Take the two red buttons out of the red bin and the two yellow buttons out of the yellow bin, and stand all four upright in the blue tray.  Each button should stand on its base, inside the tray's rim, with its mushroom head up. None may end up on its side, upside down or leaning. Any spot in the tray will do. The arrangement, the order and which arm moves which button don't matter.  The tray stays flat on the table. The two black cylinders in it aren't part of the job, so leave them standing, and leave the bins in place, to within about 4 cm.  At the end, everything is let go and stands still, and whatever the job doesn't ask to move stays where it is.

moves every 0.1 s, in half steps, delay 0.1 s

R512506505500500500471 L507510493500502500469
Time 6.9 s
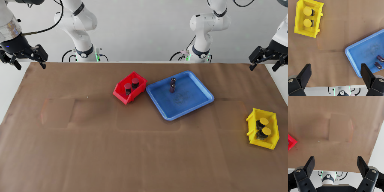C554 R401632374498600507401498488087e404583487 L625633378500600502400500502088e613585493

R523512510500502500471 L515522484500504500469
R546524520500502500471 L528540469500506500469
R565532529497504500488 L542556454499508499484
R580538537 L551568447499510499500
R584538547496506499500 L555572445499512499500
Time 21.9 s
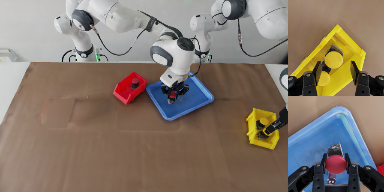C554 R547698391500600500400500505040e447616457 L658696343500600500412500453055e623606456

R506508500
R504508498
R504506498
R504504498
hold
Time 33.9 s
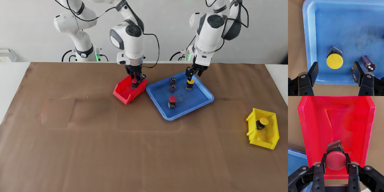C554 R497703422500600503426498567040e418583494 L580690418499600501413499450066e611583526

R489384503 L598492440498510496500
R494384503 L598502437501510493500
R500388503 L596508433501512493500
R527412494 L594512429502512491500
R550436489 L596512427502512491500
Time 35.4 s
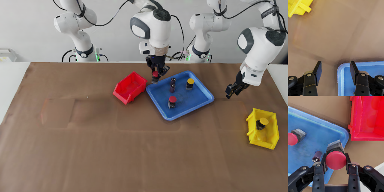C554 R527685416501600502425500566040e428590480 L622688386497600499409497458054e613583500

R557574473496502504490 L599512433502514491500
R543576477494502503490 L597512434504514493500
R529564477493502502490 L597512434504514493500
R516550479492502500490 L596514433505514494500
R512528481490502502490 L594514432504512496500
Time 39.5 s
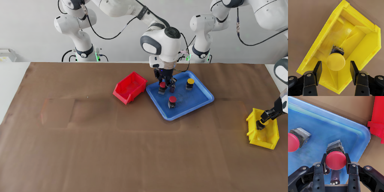C554 R537703412500600500426500567040e437599469 L660699357500600501405500469054e622598466

R500532500 L500540494
R499524501 L500536497
R497516503 L499534499
R497510503500500500526 L497528500
R496508502500500500526 L497524503
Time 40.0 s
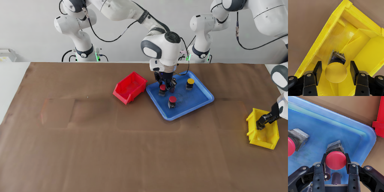C554 R537707412500600500426500567040e439600468 L661706356500600501405501469054e623600463

R496504502500500500526 L496516504500500500460
R496500502500500500519 L496510504500500500460
R494486503500500500506 L495502509499500499460
R494470503 L493498510497500500461
R494442503 L494496513497500500462
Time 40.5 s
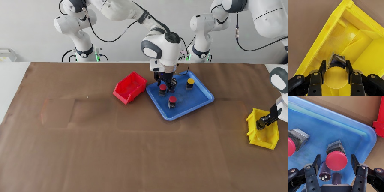C554 R537707412500600500426500567065e438600468 L661708356501600501405501469039e623601462

R493416505 L492494517500500500462
R483396509 L492480517
R478386515 L492468517
R461388522 L492440517
R449396526507498501500 L491416519
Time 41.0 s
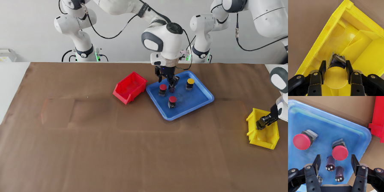C554 R537692409500600496427502568066e436597471 L661706355501600500405501469039e623600463

R428414529508496500500 L491396522
R412426528510496498500 L492388520
R395446529510496498500 L494388522
R384460532508496500500 L494392522
R379470536507496501500 L475410534
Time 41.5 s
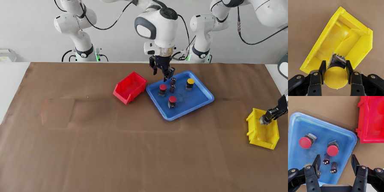C554 R526679409500600497427502568066e429591479 L659688356499600499405499469039e622596468

R376474538506496500500 L457428545
R376476538506498500500 L435454557
R376476538506498497500 L418472566504498496490
R381478538506498497500 L412488576505496494490
R386478537506498497500 L412496582504496493490
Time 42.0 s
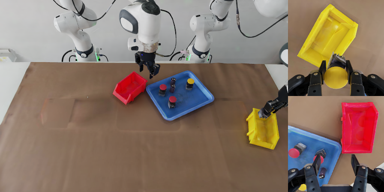C554 R508675410498600498427500568065e421585490 L649680359497600499405497470039e619592475

R405484536504498496500 L418498582502496491490
R422488535504496496500 L420500579501496490490
R448494534504496496500 L422500580501496490490
R469498531504496496500 L423500579499496489490
R482500529505498494500 L424502577499498489490
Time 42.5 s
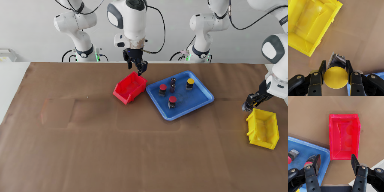C554 R496672411497600498427500568065e416583498 L634680368496600501405496470039e616588483

R487500526505498494500 L426502576498498490490
R488500525505498494500 L426504576498498490490
R488500525505498494500 L427504574498496490490
R488500525505498494500 L427504574498496490490
R488500525505498494500 L427506574497496489490
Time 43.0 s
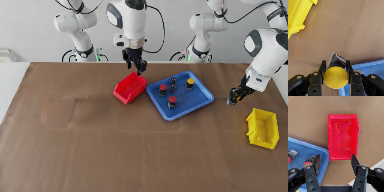C554 R496672412497600498427500568065e415582499 L618682377496600501405496470039e613585492

R488500525505498494500 L428508573497496489490
R488500525505498494500 L431508573497496489490
R487498520504498496500 L431510573497498489490
R489496515 L433512571497498489490
R495496509 L434514570497496489490
